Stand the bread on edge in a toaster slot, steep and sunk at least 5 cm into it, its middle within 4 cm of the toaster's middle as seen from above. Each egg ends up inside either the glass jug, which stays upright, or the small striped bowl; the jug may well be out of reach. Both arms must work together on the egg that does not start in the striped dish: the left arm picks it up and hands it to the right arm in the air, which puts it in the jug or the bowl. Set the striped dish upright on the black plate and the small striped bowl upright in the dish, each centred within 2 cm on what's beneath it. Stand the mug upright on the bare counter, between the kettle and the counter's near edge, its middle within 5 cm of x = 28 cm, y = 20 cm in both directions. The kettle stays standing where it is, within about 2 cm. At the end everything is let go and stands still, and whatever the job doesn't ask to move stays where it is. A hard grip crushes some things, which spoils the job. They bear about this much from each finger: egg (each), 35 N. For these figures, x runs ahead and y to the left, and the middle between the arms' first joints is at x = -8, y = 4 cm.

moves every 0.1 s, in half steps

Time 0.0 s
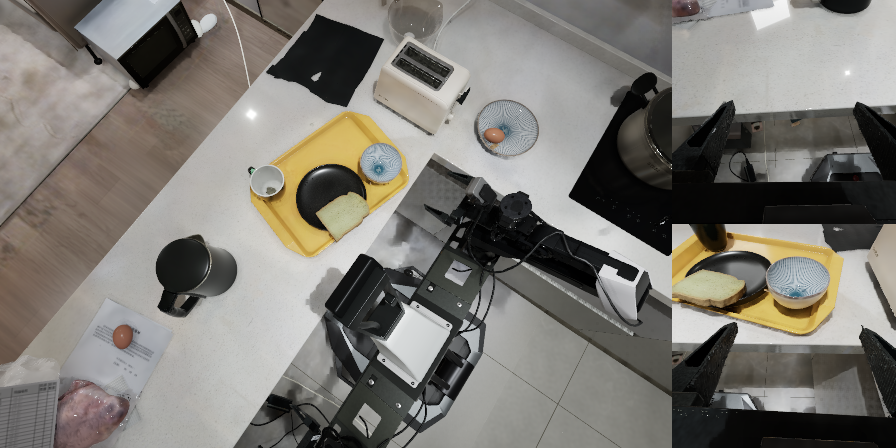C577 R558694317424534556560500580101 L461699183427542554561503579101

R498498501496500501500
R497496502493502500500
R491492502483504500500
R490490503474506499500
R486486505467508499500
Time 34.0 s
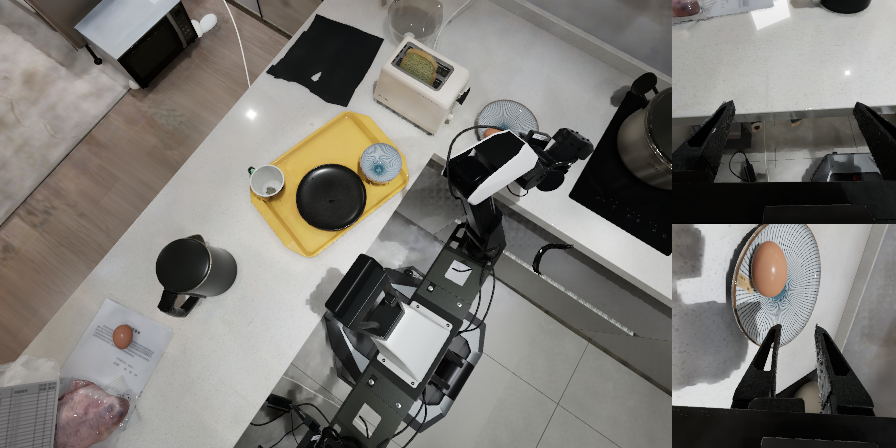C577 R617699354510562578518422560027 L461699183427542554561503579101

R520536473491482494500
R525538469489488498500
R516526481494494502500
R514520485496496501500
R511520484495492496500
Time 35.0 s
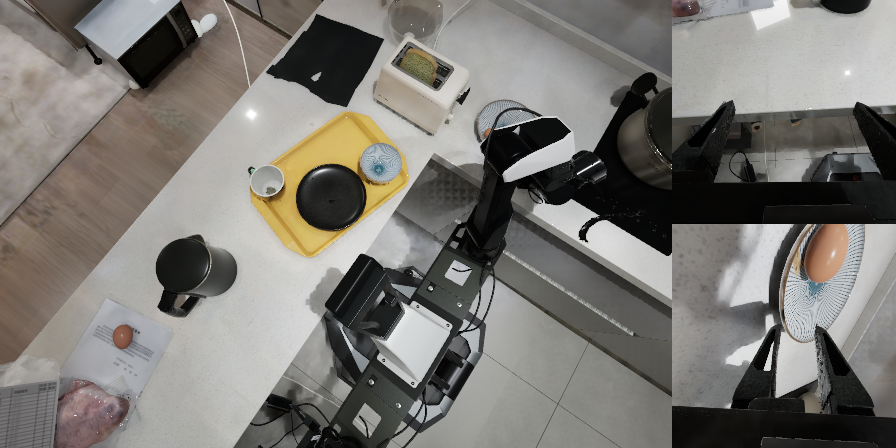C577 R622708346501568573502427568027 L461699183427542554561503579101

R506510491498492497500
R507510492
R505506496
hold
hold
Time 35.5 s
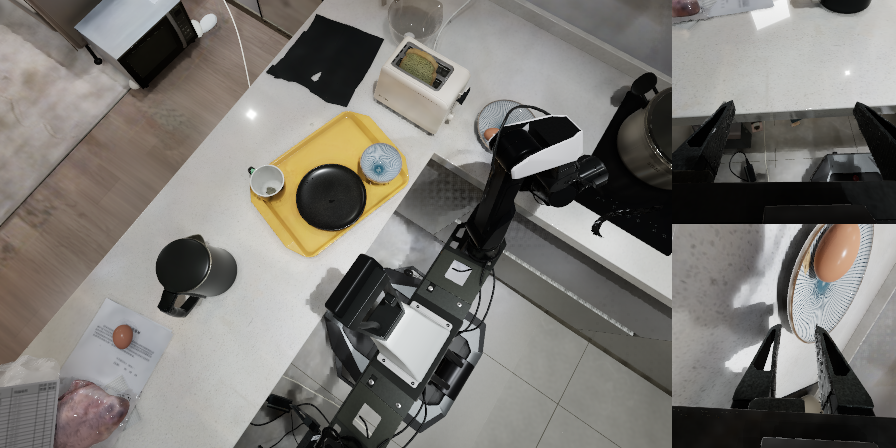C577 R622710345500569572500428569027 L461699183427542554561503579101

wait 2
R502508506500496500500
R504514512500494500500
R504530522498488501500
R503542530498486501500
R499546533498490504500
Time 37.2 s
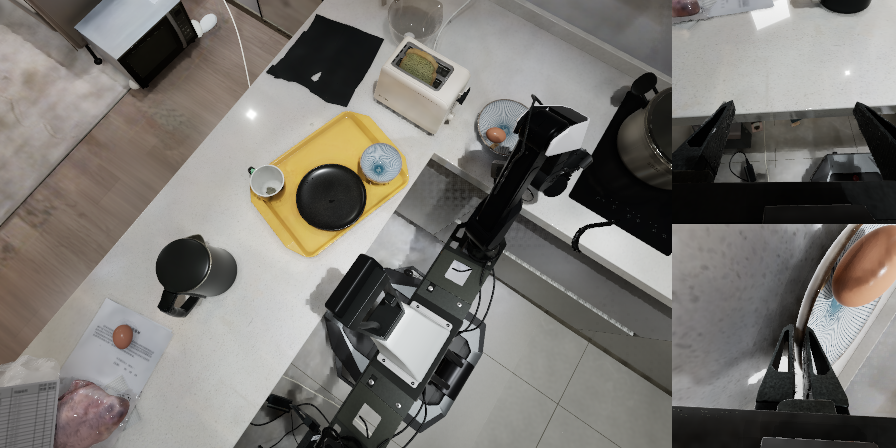C577 R624721355494569572493428569007 L461699183427542554561503579101

R498500501500500500495
R498488501
R498476501
R498452501
R502432503
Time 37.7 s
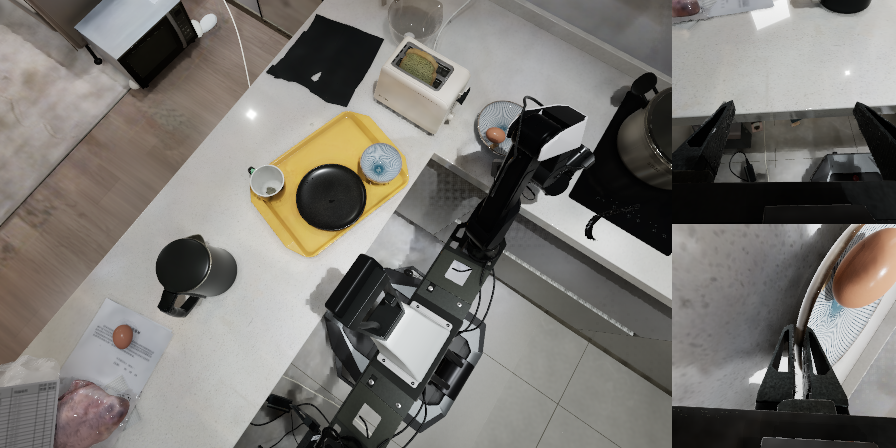C577 R622719353492572569498431572006 L461699183427542554561503579101

R507428510507498492495
R510436513508498491495
R504460509506496495495
R505476506506496495495
R505486506505498496495
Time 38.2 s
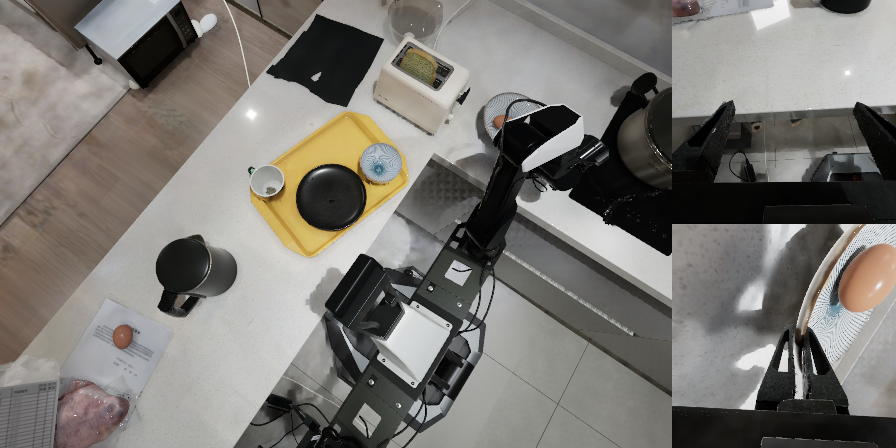C577 R623711354492571570496430571006 L461699183427542554561503579101

R505488506505498496495
R504488505505498496495
R504488505505498496495
R504488505
R504492505
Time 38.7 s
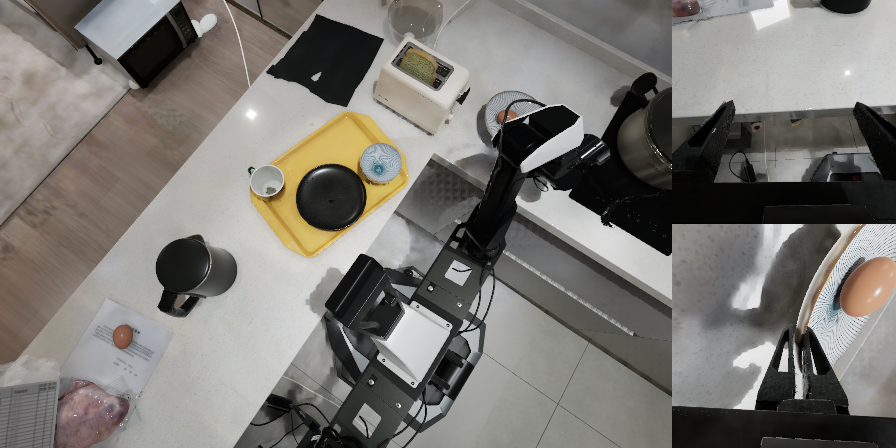C577 R623710355493570571495429570006 L461699183427542554561503579101

R501496502
hold
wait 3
R500490500
R500480500
R500458503
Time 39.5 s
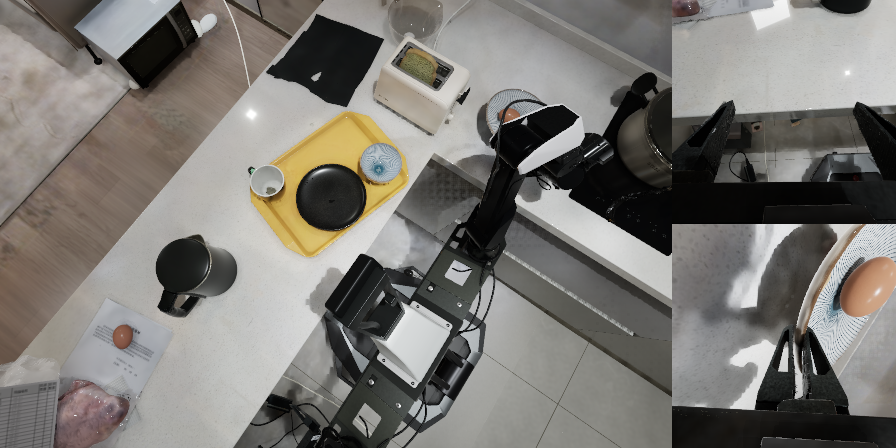C577 R623708354493570571495428570006 L461699183427542554561503579101

R498440504
R492416513500496497495
R486400518502494496495
R473392530503490498495
R463392537502486499495
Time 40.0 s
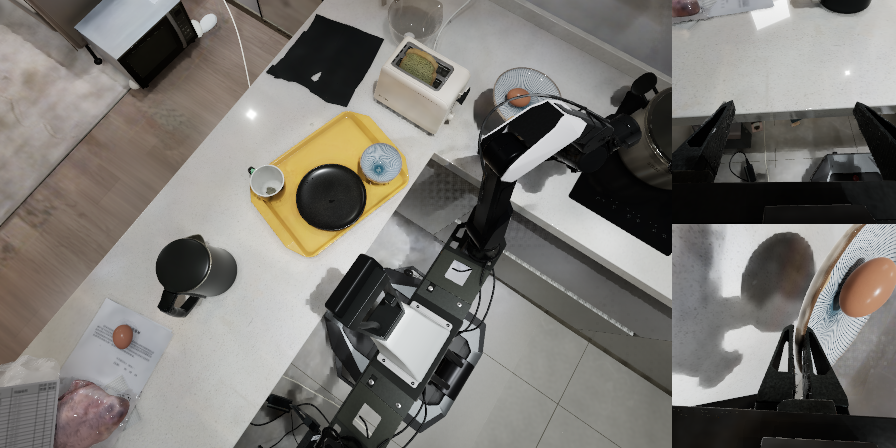C577 R619686358489570571492428569006 L461699183427542554561503579101

R444400546500480497495
R432410553502478499495
R415422553500474500495
R406430552500474500495
R412448540500476500495
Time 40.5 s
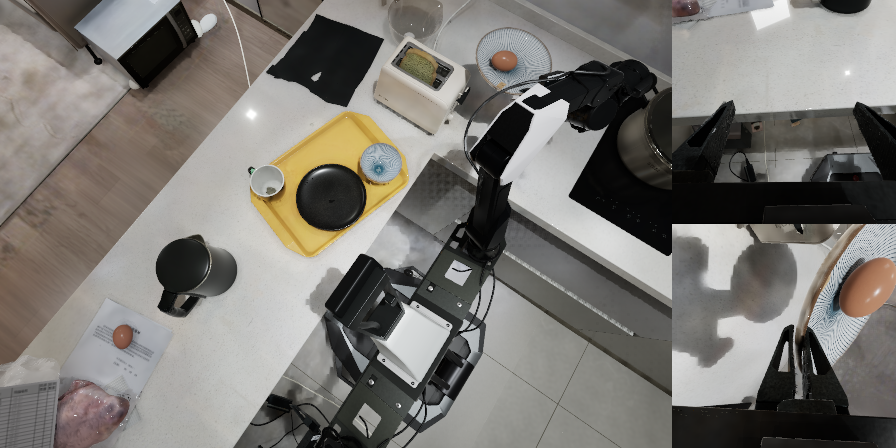C577 R604668369479570569481428567006 L461699183427542554561503579101

R420462529499478498495
R424470521498482501495
R449480515500486500495
R444484509500486500495
R434486509498484501495
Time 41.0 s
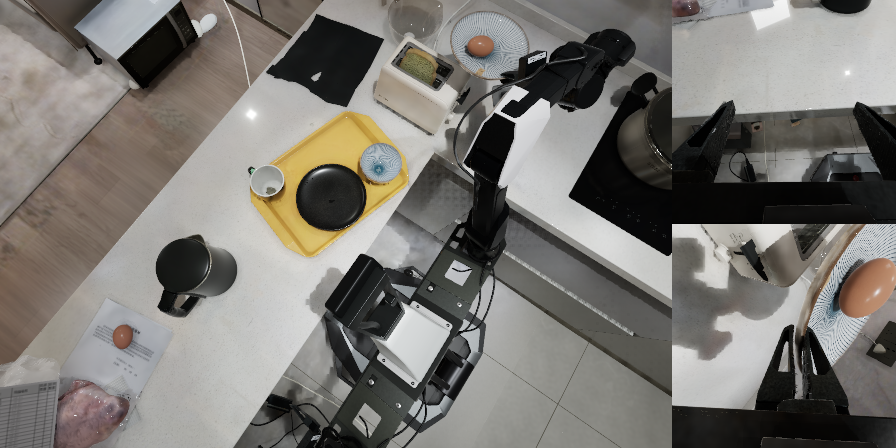C577 R588660374469569565471428563006 L461699183427542554561503579101

R420482509497480500495
R441486504499486498495
R442492498499486498495
R433494497498484501495
R418492496500480500495
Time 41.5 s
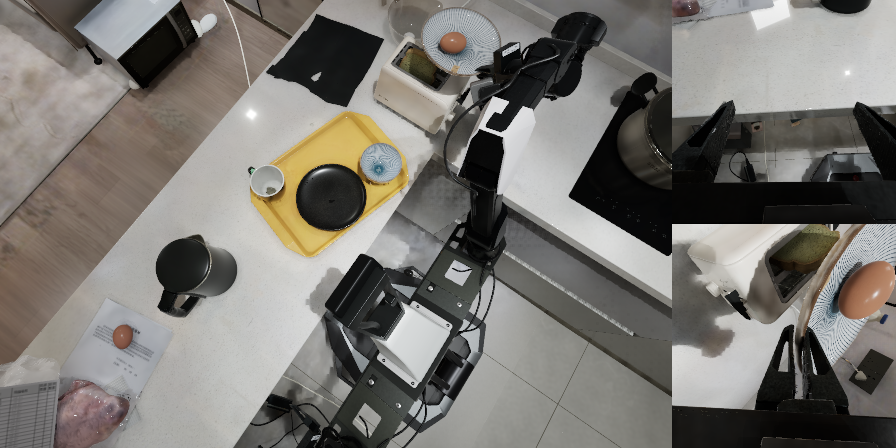C577 R573658375461570560465428560006 L461699183427542554561503579101

R439492495502484499495
R441496487500484497495
R434502484499484498495
R419504481502480499495
R440502482502484499495
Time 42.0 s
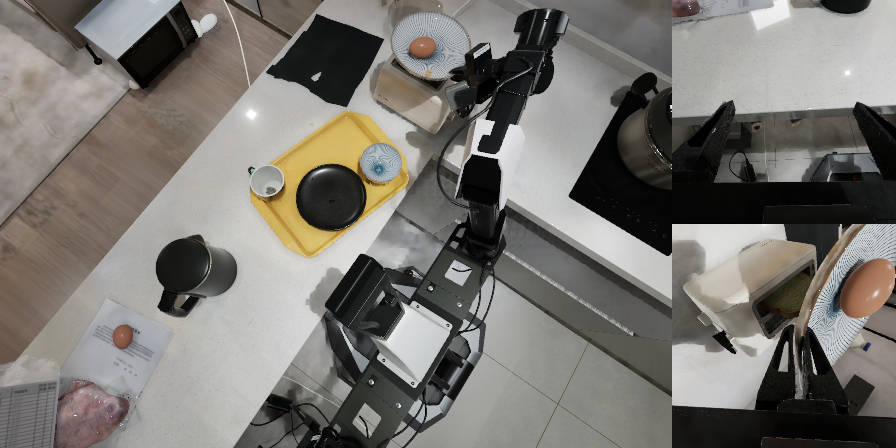C577 R558657373454570555457428555006 L461699183427542554561503579101

R442504476502484499495
R439510471502484499495
R425514463502480499495
R443506470502484499495
R448510466502482499495
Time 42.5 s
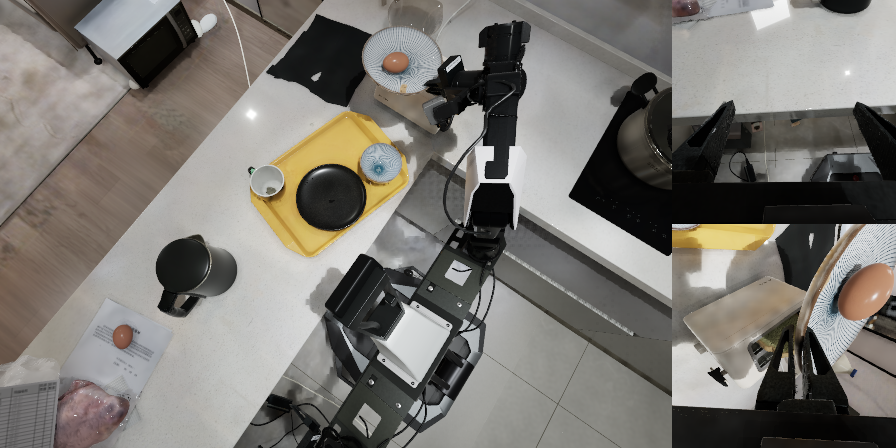C577 R545660367449570549451429550006 L461699183427542554561503579101

R445518463502484499495
R434524454500480500495
R450510462503482500495
R453512460503484500495
R454520457503486500495
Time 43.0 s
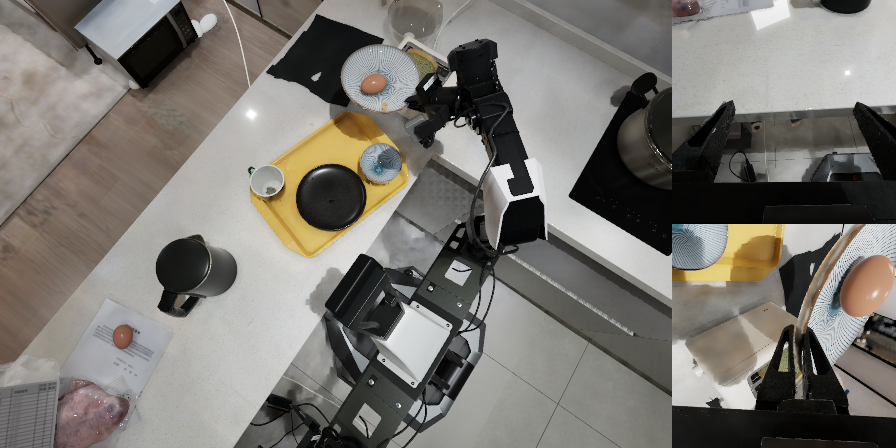C577 R534666359445571544446430546006 L461699183427542554561503579101

R442528446501480502495
R458516459504484502495
R461518457504484502495
R460524452504484502495
R453532440501480502495
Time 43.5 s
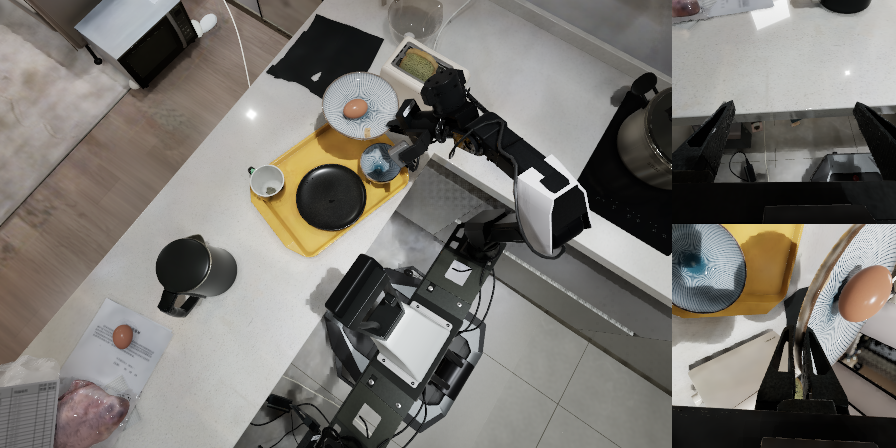C577 R525673348441572537440430539006 L461699183427542554561503579101

R465518456502484503495
R469520458501486504495
R470526455504488505495
R464538442502484503495
R472526456500486503495
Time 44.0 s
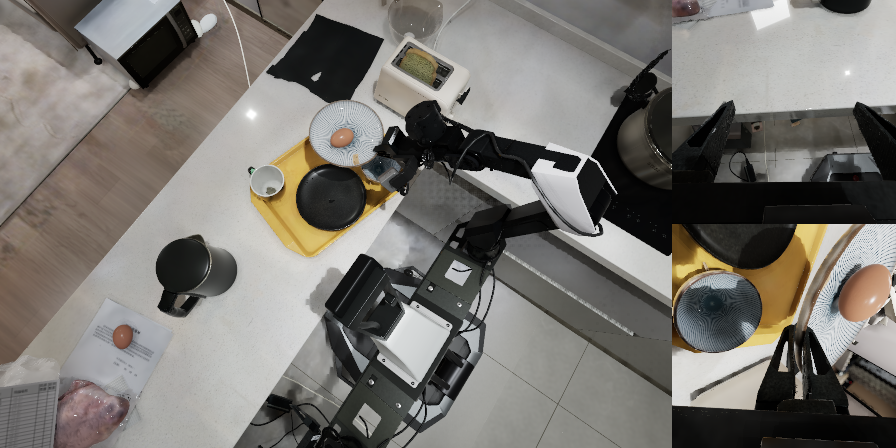C577 R518682337437572530436430533006 L461699183427542554561503579101

R475526459501486504495
R475534459504490505495
R472548446501486502495
R481536457500488500495
R483536463501490502495
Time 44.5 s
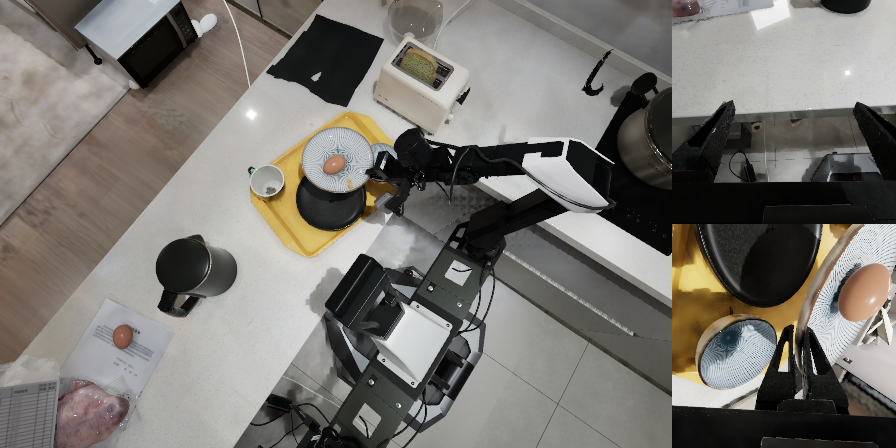C577 R514691327434572524434430526006 L461699183427542554561503579101

R481542464502492503495
R480556453500488503495
R488540467500492500495
R491544474500494500495
R485548476502496503495
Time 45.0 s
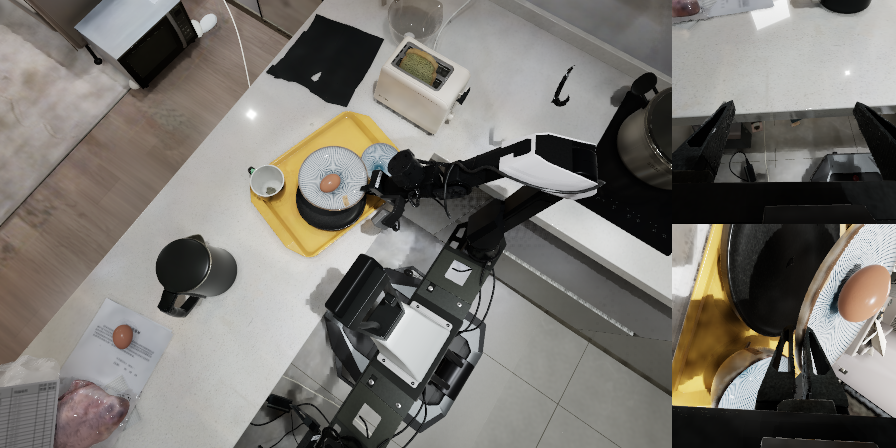C577 R512702320432570520433429522006 L461699183427542554561503579101

R488550474
R495552479500496497495
R494544485
R493538490501498502495
R494528492
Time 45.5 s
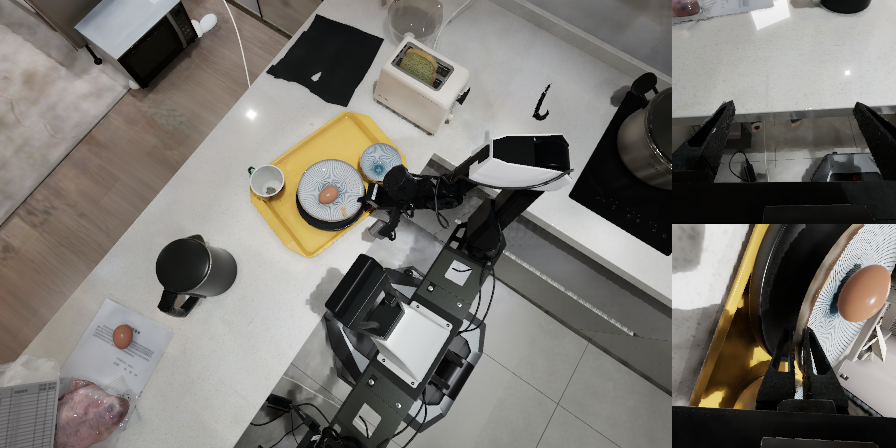C577 R511713316432571518432429521006 L461699183427542554561503579101

R496522495
R496516501
R496514501
R496512501
R497512502
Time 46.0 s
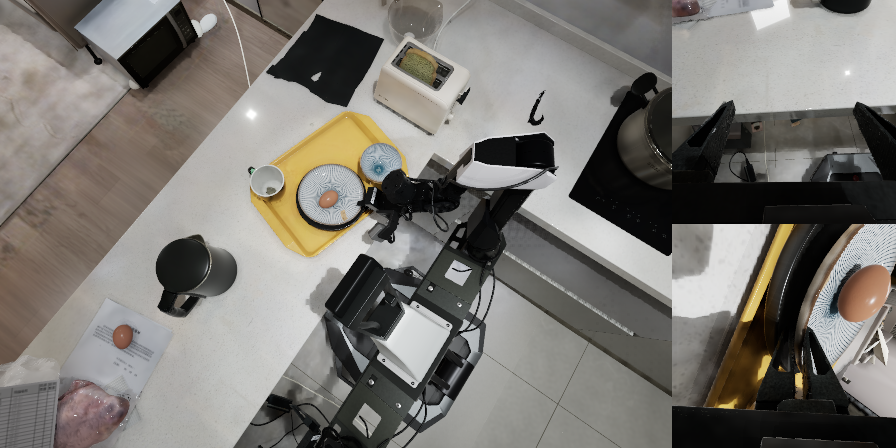C577 R511717315431571517432429521006 L461699183427542554561503579101

R495510504
R495504504502500499514
R494498502502500499511
R497498502502500499507
R503504500
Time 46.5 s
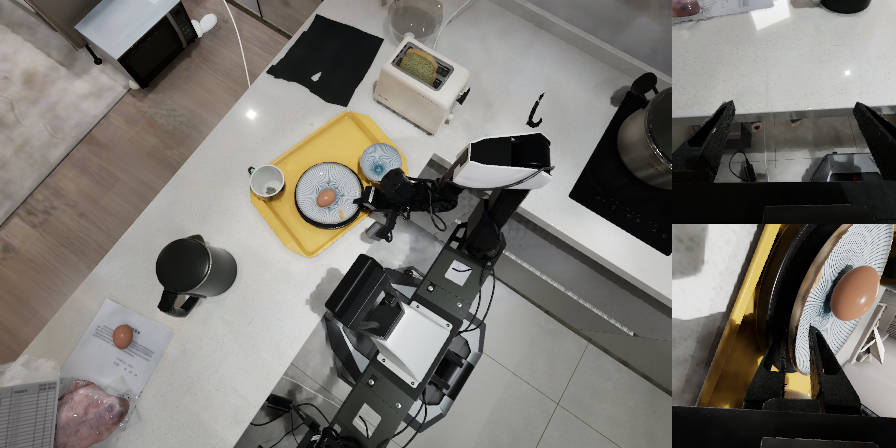C577 R509716315430569517434428520017 L461699183427542554561503579101

R503506500
R504506499
R504506499
R504506499
R503504500
R502504499
hold
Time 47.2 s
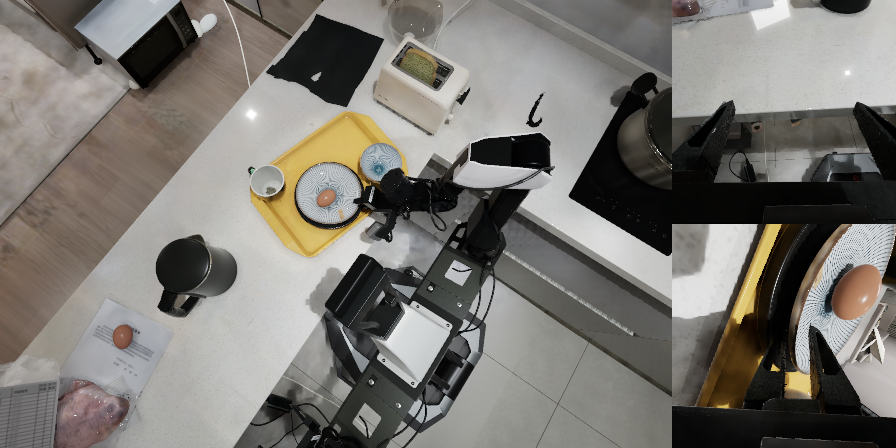C577 R509716316430569518433428520017 L461699183427542554561503579101

hold
hold
R506496498
R510490497
R516478495499500498500
R520468493496500498500
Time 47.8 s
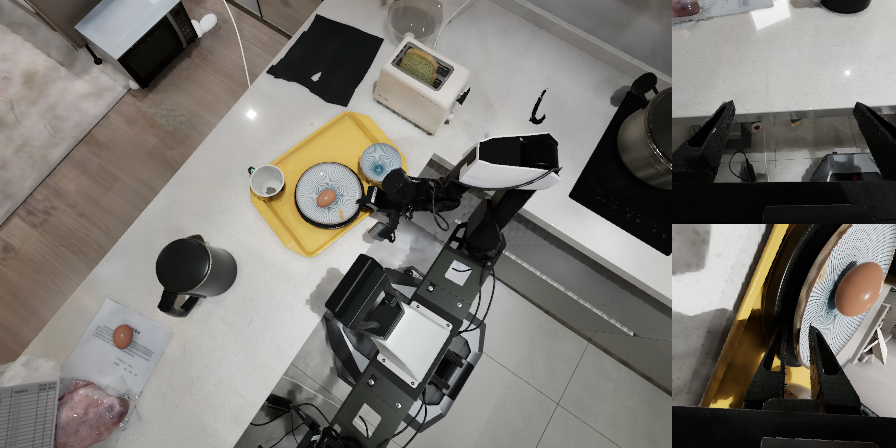C577 R511716315432571518432430520017 L461699183427542554561503579101

R508460497490500493540
R495458504483500490540
R474460512478500487540
R464470519475500479521
R455476520472500476509
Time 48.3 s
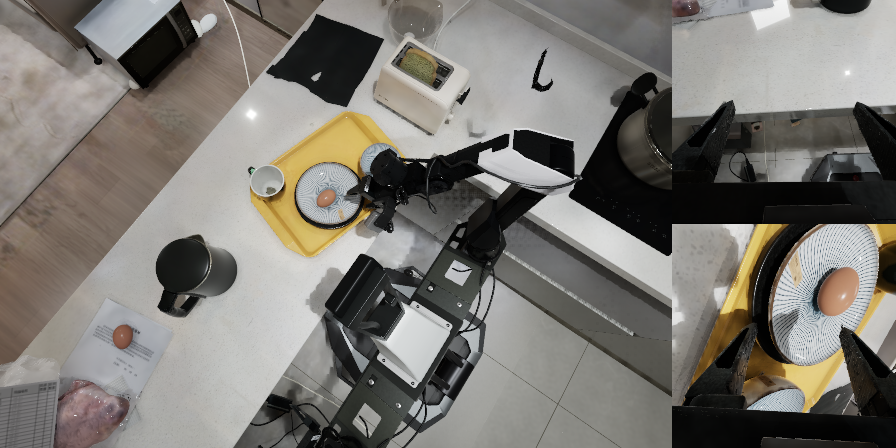C577 R508707315442582502422444529069 L461699183427542554561503579101

R454486522471500471500
R454490522470500470500
R454492522470500470500
R469502515481502481500
R472506513483502483500
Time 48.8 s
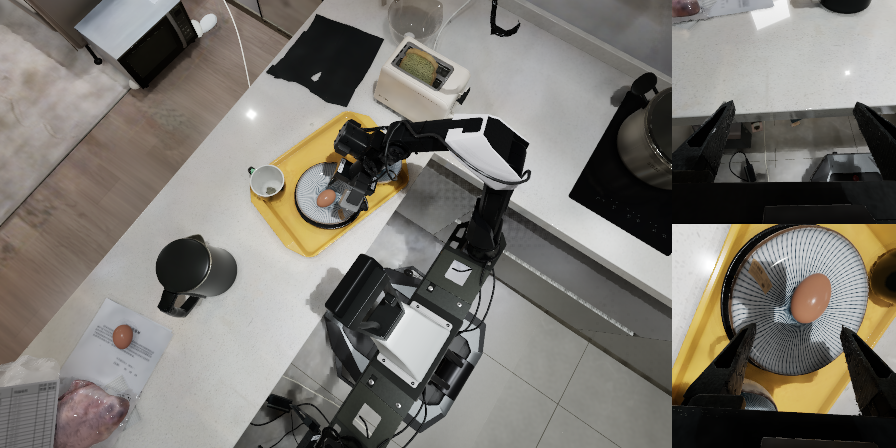C577 R499702319460590483413468537069 L461699183427542554561503579101

R479504508479500478500
R469496515481500481500
R481506511488500487500
R486508508490502490500
R489504506489500488500
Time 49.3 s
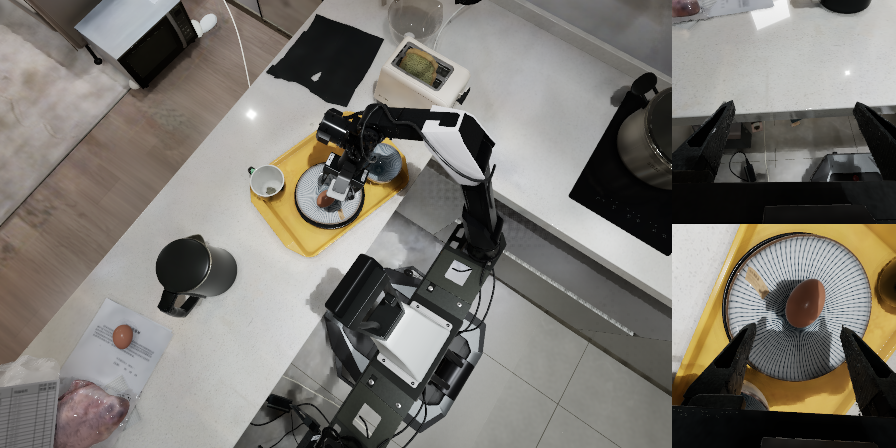C577 R495701320470591472410483540069 L461699183427542554561503579101

R485500506490500490500
R485504506490500490500
R489506506491500492500
R489506508491500492500
R490504507491500492500
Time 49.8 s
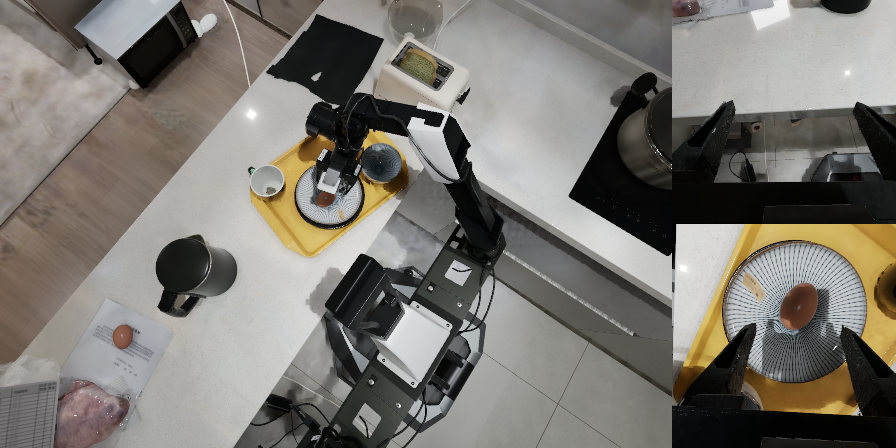C577 R492699321476591465409491540069 L461699183427542554561503579101

R492506506495502494500
R497508502
R500506500
hold
hold
R500506497500506497500
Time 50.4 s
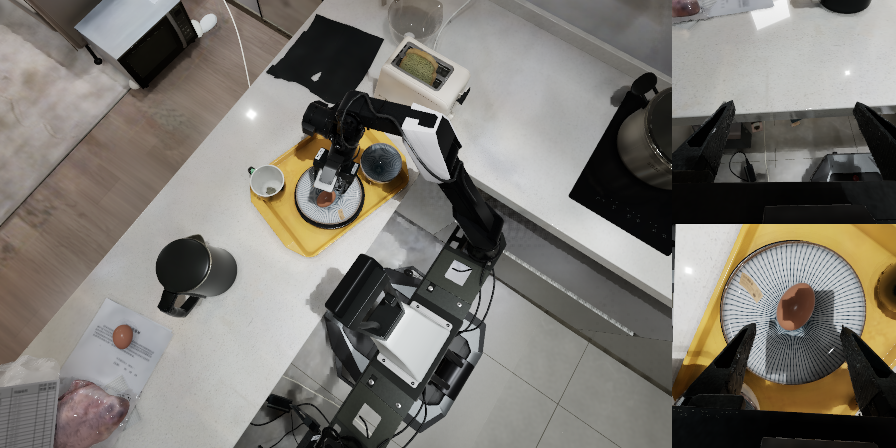C577 R491700322477591464409494542069 L461699183427542554561503579101

R499510496502512493500
R497516492507522490500
R492520486512528489500
R493520483513530488500
R491520482512530486500
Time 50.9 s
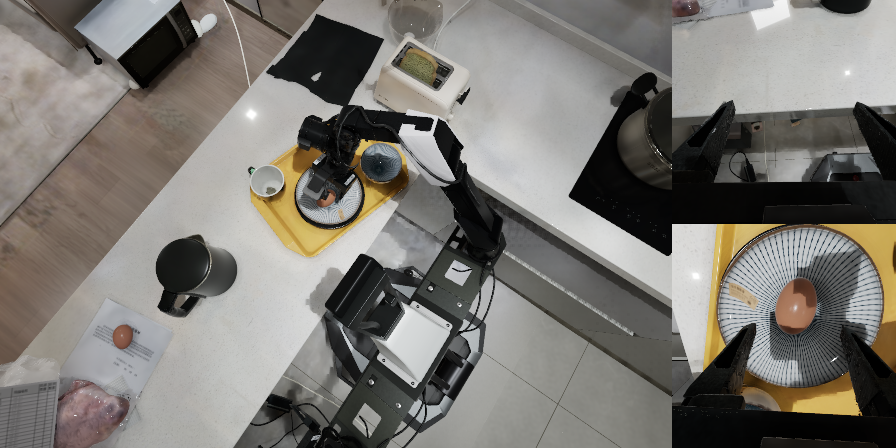C577 R490706321481596478422499563069 L461699183427542554561503579101

R490522483510530487500
R490526483510528487500
R493538483507518492500
R493546483504508495500
R497544490
